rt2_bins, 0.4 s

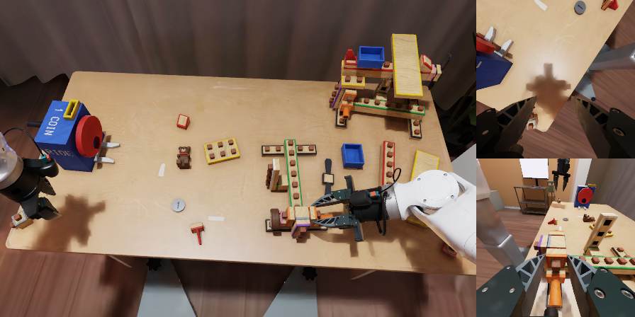R 354 -209 104, -5 87 -49, 100 8 3, 30. L 327 396 131, -3 -11 -99, -84 -54 8, 59. Camera 105 -46 829, 47 3 -88, 7 -100 0

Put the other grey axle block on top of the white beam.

0 128 128 128 128 128 128 255 127 162 111 149 137 135 67
